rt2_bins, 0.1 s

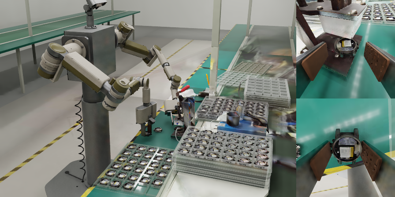R 331 -16 42, 0 0 -100, -32 -95 0, 48. L 474 146 61, 34 -84 -41, -93 -35 -6, 62. Camera 946 -1677 896, -32 88 -34, 94 34 0

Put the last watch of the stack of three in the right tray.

0 135 107 130 129 129 114 146 128 128 128 128 128 128 66
